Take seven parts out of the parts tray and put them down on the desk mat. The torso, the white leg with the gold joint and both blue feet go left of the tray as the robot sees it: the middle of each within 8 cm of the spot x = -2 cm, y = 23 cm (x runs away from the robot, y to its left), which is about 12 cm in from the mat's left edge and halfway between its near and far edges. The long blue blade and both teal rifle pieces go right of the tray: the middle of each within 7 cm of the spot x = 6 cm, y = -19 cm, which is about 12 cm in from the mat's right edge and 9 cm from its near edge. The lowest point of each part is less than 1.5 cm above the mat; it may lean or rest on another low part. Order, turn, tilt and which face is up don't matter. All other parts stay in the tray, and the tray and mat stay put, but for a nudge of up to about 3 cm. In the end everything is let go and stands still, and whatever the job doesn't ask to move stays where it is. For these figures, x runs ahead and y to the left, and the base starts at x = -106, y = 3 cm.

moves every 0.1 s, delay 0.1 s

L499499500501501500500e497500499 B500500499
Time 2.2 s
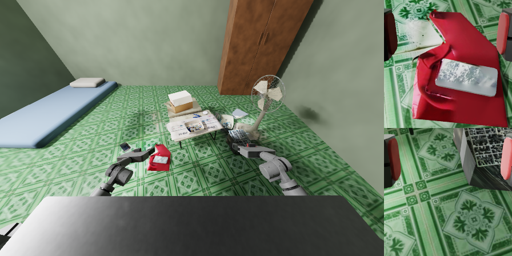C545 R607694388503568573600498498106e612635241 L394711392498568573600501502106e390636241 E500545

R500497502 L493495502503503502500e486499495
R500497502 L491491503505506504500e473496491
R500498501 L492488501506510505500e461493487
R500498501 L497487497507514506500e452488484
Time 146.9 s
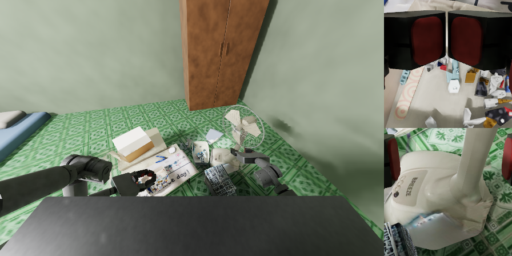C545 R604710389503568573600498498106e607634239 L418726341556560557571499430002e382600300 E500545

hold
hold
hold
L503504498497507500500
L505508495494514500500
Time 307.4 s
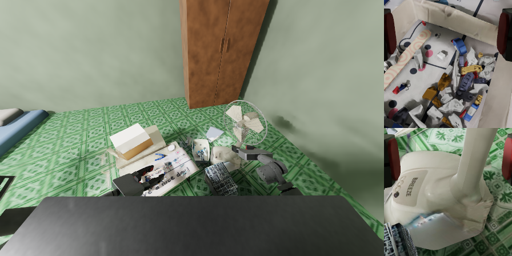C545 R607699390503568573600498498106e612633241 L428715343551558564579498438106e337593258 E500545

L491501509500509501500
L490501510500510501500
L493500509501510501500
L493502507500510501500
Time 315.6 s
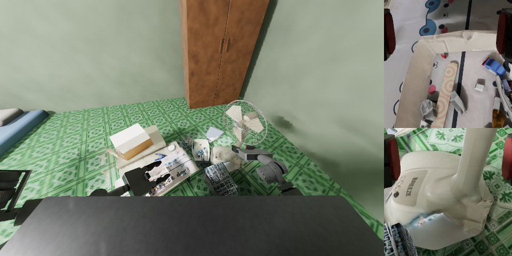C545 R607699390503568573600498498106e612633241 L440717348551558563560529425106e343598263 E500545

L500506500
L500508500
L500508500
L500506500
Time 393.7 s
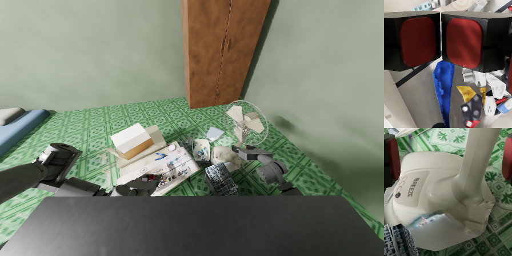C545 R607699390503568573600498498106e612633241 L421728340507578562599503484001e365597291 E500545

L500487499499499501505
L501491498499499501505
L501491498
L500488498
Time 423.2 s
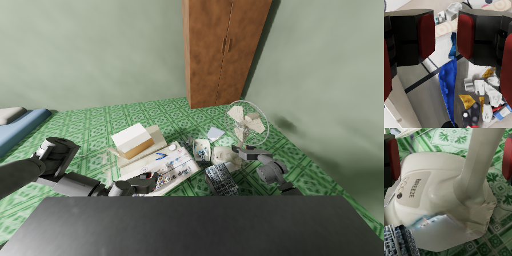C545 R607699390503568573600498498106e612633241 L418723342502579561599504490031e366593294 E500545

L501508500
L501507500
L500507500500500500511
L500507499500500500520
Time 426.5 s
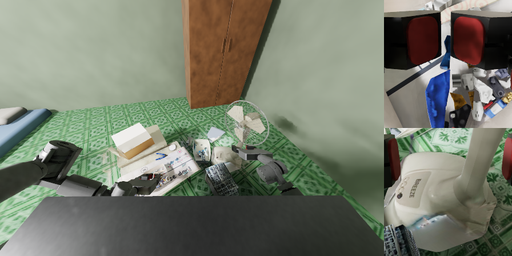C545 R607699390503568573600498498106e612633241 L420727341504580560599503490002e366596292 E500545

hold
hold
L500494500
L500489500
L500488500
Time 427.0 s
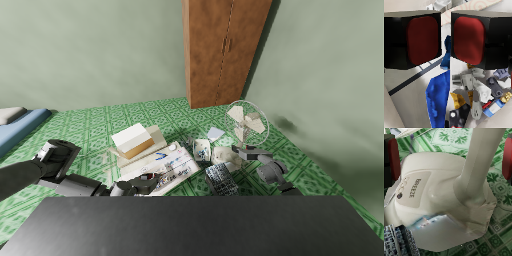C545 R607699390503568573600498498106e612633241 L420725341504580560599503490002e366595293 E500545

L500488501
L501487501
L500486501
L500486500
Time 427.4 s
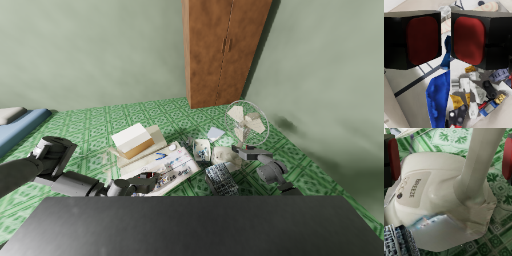C545 R607699390503568573600498498106e612633241 L420720341503580560599503490002e364592294 E500545

L500492500
L504494502500501500500
L508491504500502500500
L510490505500502500500
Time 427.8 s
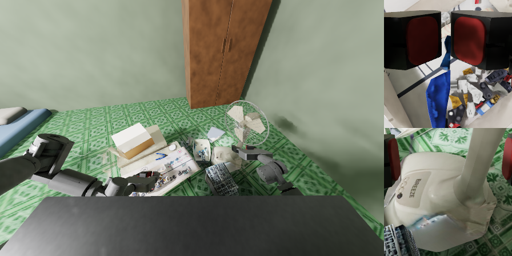C545 R607699390503568573600498498106e612633241 L421716342504580560599504489002e364589295 E500545

L510491505501502500500
L506494503e497500498
L508498503500502500500e497501497
L512499505500503500500
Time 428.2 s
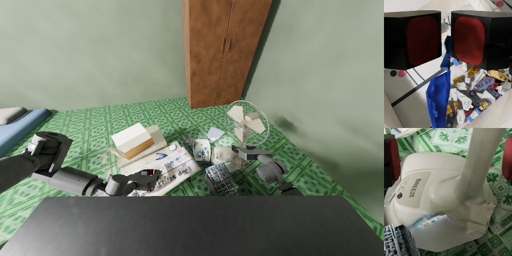C545 R607699390503568573600498498106e612633241 L425712344505579561599504486002e364588296 E500545

L512499506500503500500
L512500505500503500500
L514500505500503500500
L513500506500503500500
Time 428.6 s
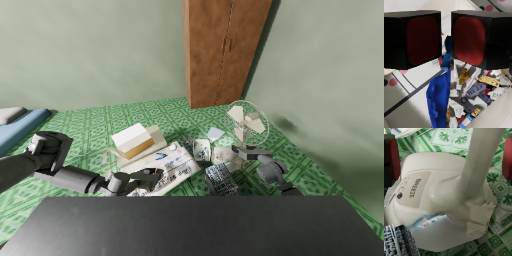C545 R607699390503568573600498498106e612633241 L429712346508579561598504482002e365588297 E500545

L509500504e497503497
L509500503500502500500e497504496
L512500505500503500500
L512500506500503500500
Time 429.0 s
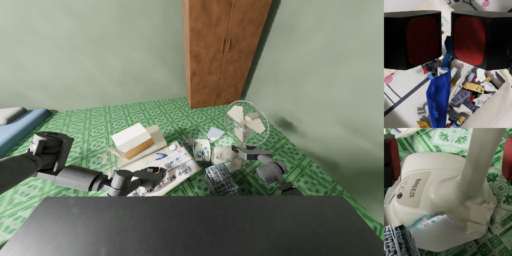C545 R607699390503568573600498498106e612633241 L434712348510579560598504478002e367589297 E500545

L512501506500503500500
L514500505500503500500
L513500505500503500500e500504498
L509500504e496505495
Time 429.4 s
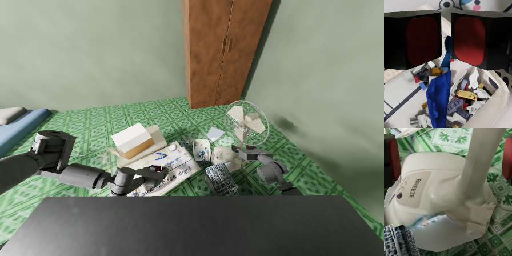C545 R607699390503568573600498498106e612633241 L439712350513579560596504474002e368589298 E500545

L510500503500502500500
L511501504500503500500
L513500505500504500500
L514500506500503500500
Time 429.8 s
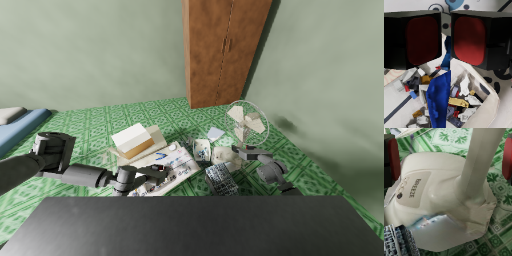C545 R607699390503568573600498498106e612633241 L443713352515579559595505470002e369590297 E500545

L513500506500503500500e501504498
L514500505500503500500e500505497
L510500503
L508501503500502500500
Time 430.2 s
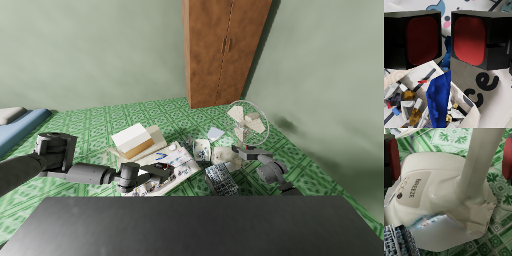C545 R607699390503568573600498498106e612633241 L450712354518579559594504466002e371591298 E500545

L511501504499503500500
L513500506500503499500
L513500506500503499500e501504498
L513500505500503500500e502505498
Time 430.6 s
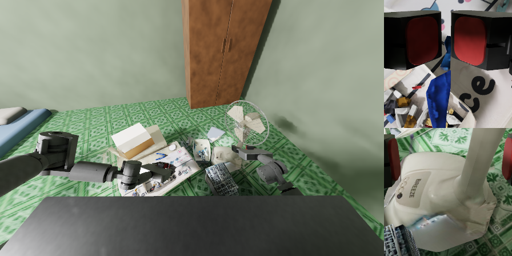C545 R607699390503568573600498498106e612633241 L453713356520579558593504463002e372591298 E500545

L513501504500503500500
L508501503
L508500504500502500500
L512500505500503500500
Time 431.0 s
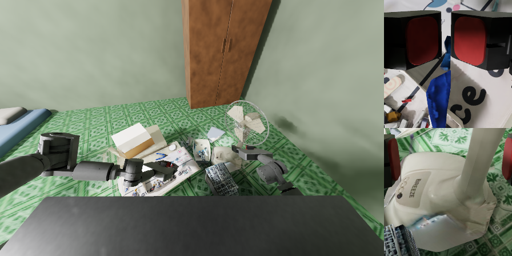C545 R607699390503568573600498498106e612633241 L458713358522579557591504459002e373592298 E500545

L513500505500503500500
L513500505500503500500e504505499
L513500505500503500500e503506498
L513500506500503500500
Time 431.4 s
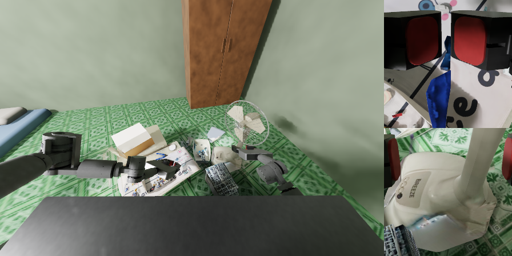C545 R607699390503568573600498498106e612633241 L464712361525579556589504455002e376592299 E500545

L509500504
L510500503500502500500
L512500504500503500500
L513500505500503500500e504504499
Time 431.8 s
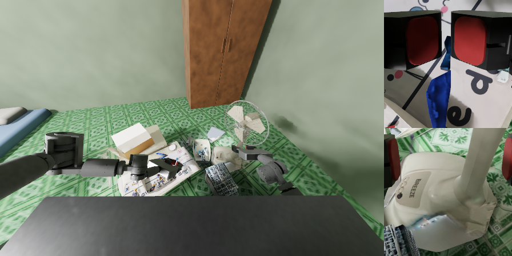C545 R607699390503568573600498498106e612633241 L468713362526579555588504452002e378593300 E500545

L513500506500503500500e504505498
L513501505499503500500
L513501505499503500500
L509500503
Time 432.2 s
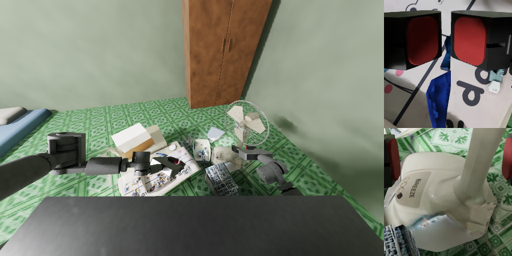C545 R607699390503568573600498498106e612633241 L473713364529580553585504448002e380593300 E500545

L509500503500502500500
L512500505500503500500e504505498
L513500505500503499500e504505498
L513501504500503499500
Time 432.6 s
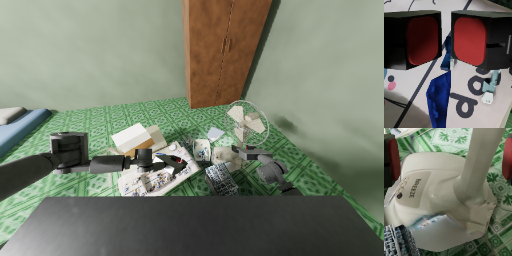C545 R607699390503568573600498498106e612633241 L478712367531579552583504445002e383594301 E500545

L513500505500503500500
L513500506500503500500
L510500504
L509500503500502500500
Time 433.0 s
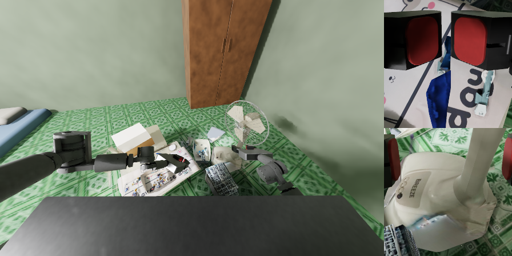C545 R607699390503568573600498498106e612633241 L483713369533579551581504441002e385594301 E500545

L512500504500503500500e506505499
L513500505500503500500e507506498
L513500505500503500500
L512501505
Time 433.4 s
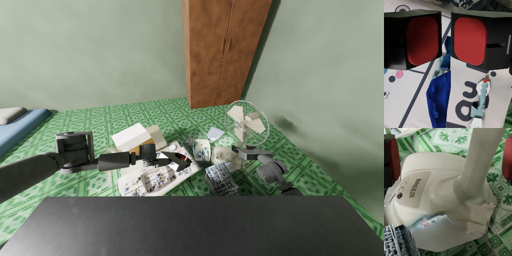C545 R607699390503568573600498498106e612633241 L487713371535579550578504438002e388594302 E500545

L511500504500502500500
L509500503
L507503503500502500500
L506506502
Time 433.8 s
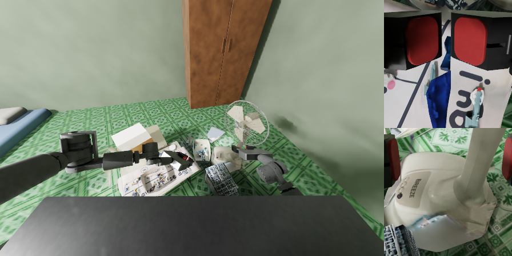C545 R607699390503568573600498498106e612633241 L492713372537579549577504436002e392595302 E500545

L505506501e503508496
L504505501e502508495
L503506501500501500500
L503505502
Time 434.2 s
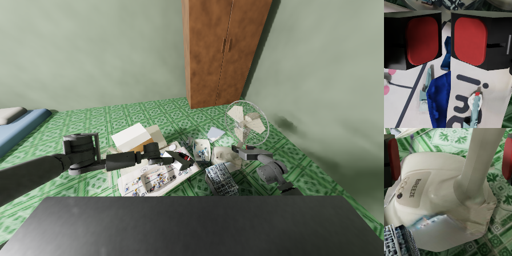C545 R607699390503568573600498498106e612633241 L493716373537579548576504435002e393597301 E500545

L503504501
L503504500500501500500
L502502500
L501502501
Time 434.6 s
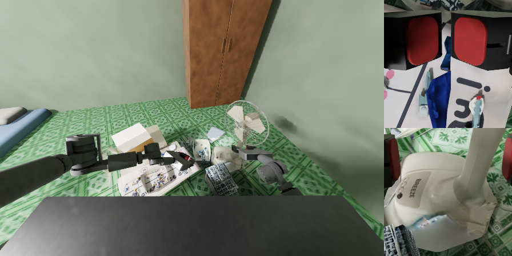C545 R607699390503568573600498498106e612633241 L495717374538579548575504434002e395597301 E500545

L500503501
L500504500
L501504499
L501503500
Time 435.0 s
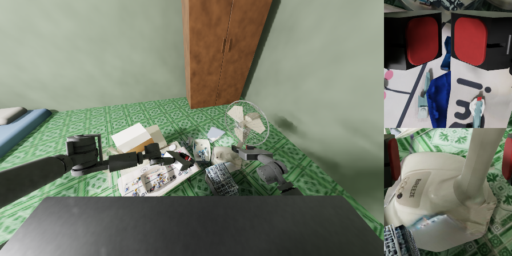C545 R607699390503568573600498498106e612633241 L495719374538579548575504434002e395598300 E500545

L500503500
L499504500
L501504500
L501504500
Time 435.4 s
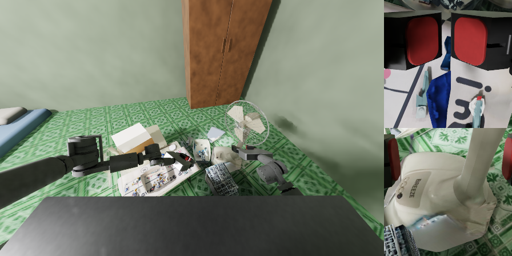C545 R607699390503568573600498498106e612633241 L495720374538579548575504434002e396599300 E500545

L501503500
L500502500
hold
hold
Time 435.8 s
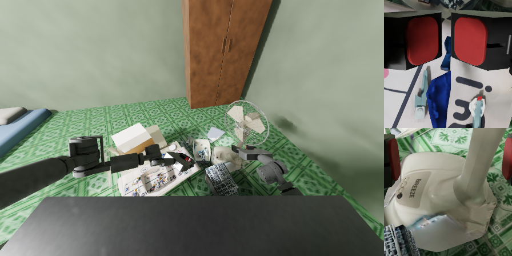C545 R607699390503568573600498498106e612633241 L495721374538579548575504434002e397599300 E500545

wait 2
L501506499
L501512498
L502515498
L502512498
L503511498
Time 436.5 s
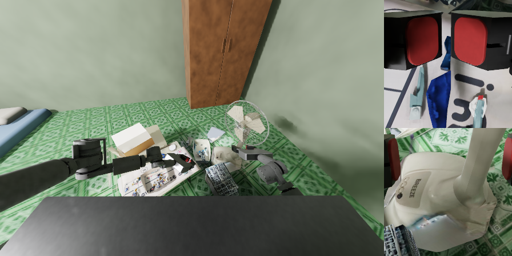C545 R607699390503568573600498498106e612633241 L495726373538579548575504434002e399601298 E500545

L503511498
L502509498
L501507499
L500505500
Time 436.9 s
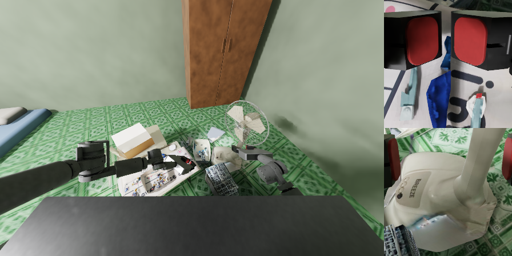C545 R607699390503568573600498498106e612633241 L496730373538579548575504434002e401603297 E500545

L500503500
L500500500500500500514
L500499500500500500506
L500499500e500495504
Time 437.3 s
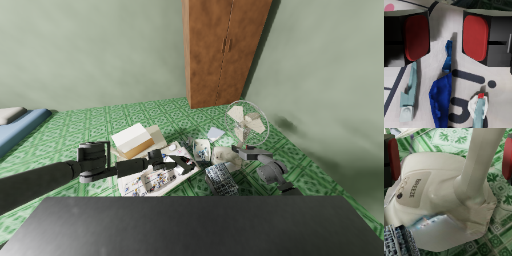C545 R607699390503568573600498498106e612633241 L496731373538579548575504434014e402604296 E500545

L500498500500500500511e500494504
L500495500500500500522
L500494500500500500514
L500490500500500500510
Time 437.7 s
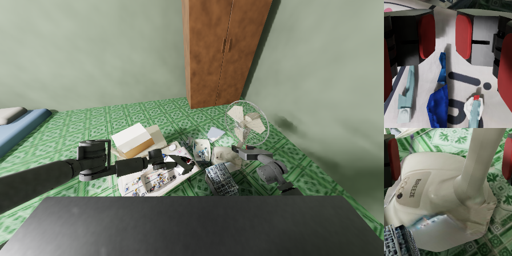C545 R607699390503568573600498498106e612633241 L497729372539579548575504433023e402602298 E500545

L500487501500500500517
L499492501
L499492500500500500534
L500488500500500500534
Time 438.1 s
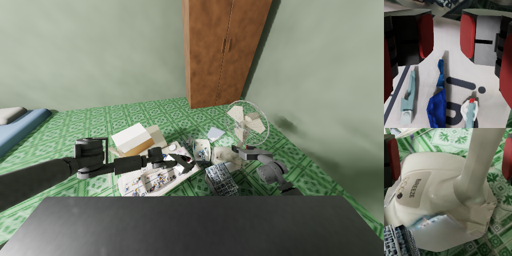C545 R607699390503568573600498498106e612633241 L498725372539579548574504433050e400600299 E500545

L500486500500500500508
L500492501500500500505
L499493501500499500534
L499488500500499500540
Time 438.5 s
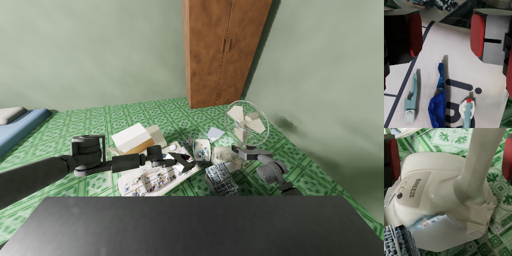C545 R607699390503568573600498498106e612633241 L498721372539579548574504433078e398598301 E500545

L499486500500500500509
L500491501
L500491500
L500488500
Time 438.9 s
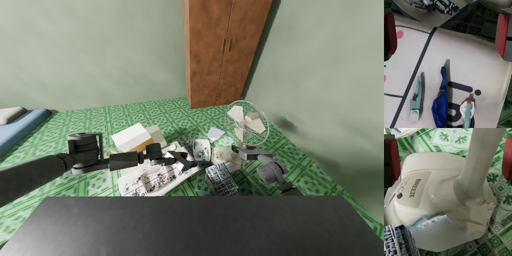C545 R607699390503568573600498498106e612633241 L498716372539579548574504433106e396596302 E500545

L499486500
L499492500
Le497504497
Le498505497
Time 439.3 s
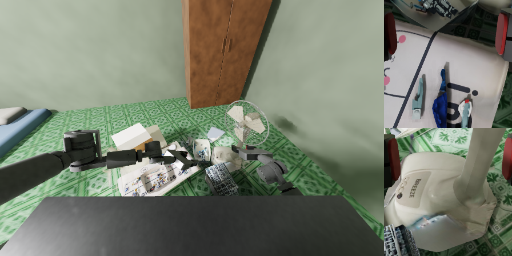C545 R607699390503568573600498498106e612633241 L498712373539579548574504433106e395594303 E500545

hold
hold
hold
L495499497499497499500
L490499493498494499500
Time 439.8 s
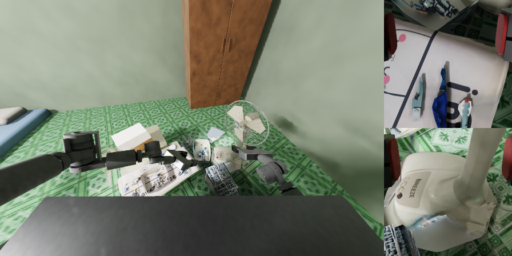C545 R607699390503568573600498498106e612633241 L497712372539579548575503434106e394595302 E500545

L489500493498493500500
L490499493498494499500
L489499493498493499500
L487500492497493499500
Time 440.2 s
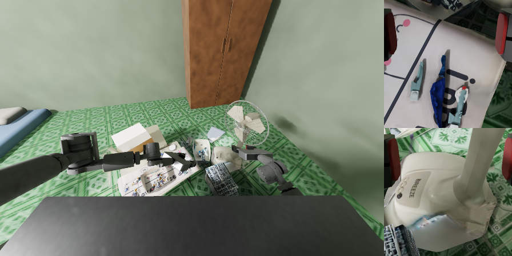C545 R607699390503568573600498498106e612633241 L493711369535580549581500441106e392596301 E500545

L487499492497493499500
L489499493498493499500e495507494
L490499493498493499500e495508494
L489500492498493499500
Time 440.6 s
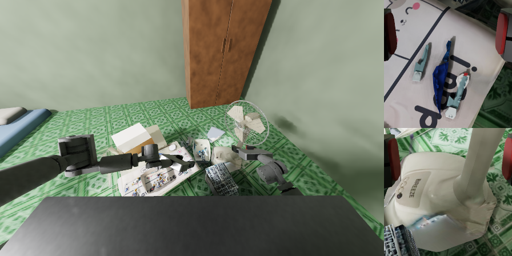C545 R607699390503568573600498498106e612633241 L488711366531581549587497450106e390598300 E500545

L488500492498493499500
L488499492498493499500
L489499493499494499500
L490500493499494498500
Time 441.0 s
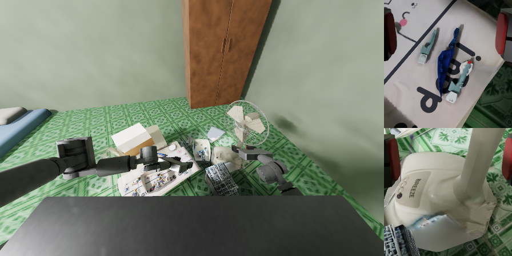C545 R607699390503568573600498498106e612633241 L483711362527582550591494459106e388600298 E500545

L489499493498493498500
L488499492498493498500
L488499492498493498500
L490500493498494499500
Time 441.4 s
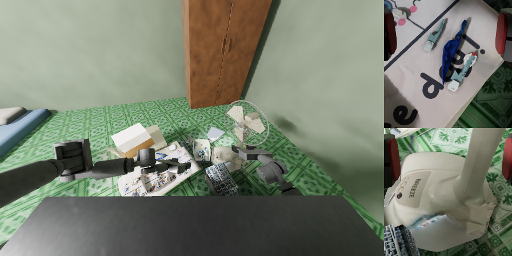C545 R607699390503568573600498498106e612633241 L479710359525583550594491469106e385601296 E500545

L490499494498493499500
L488499493499493498500
L488499492499493498500
L488499492498493498500
